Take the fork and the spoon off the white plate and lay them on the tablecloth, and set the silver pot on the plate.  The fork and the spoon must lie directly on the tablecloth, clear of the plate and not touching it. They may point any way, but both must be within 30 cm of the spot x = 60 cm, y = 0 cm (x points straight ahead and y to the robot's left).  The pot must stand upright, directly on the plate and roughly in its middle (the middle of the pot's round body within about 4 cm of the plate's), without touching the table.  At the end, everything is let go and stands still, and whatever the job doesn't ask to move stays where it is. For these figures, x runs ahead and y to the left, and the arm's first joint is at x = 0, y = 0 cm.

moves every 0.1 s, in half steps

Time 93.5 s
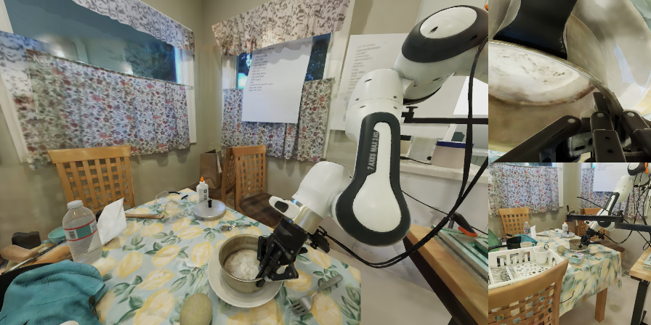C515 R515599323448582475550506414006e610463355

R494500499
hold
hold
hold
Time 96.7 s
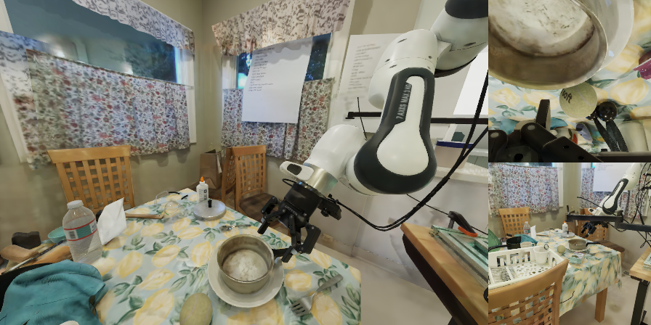C515 R520576326446581475551507414087e625445354

R516468502
R506486499
R498492498
R492492501
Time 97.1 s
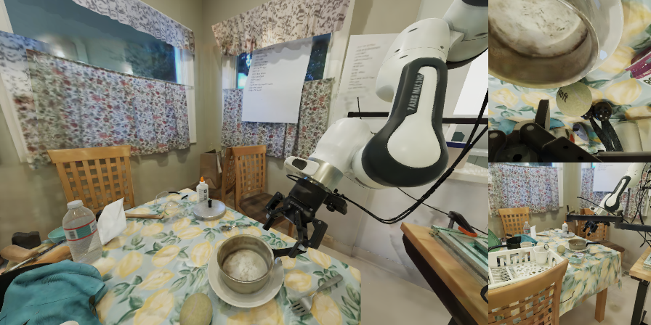C515 R524572326448582476551507414088e628441352

R490492501
R490492503
R490492503
R492494503
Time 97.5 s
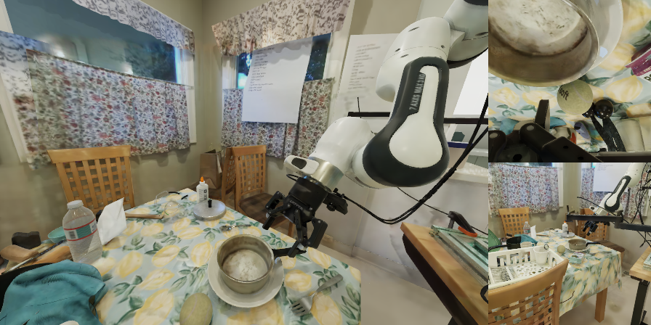C515 R523572326448582476550506414088e628441352

R495496505
R496500502
hold
hold
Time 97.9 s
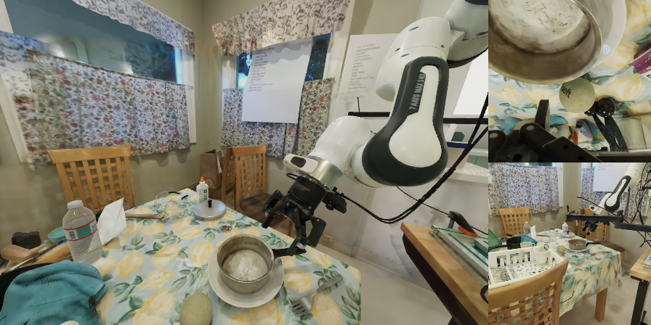C515 R523571326447581476550507414088e628440352

hold
hold
hold
hold
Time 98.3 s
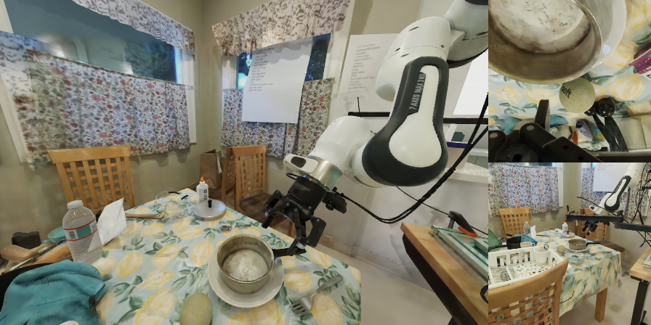C515 R523571326447581476550507414088e628440352

hold
hold
hold
hold
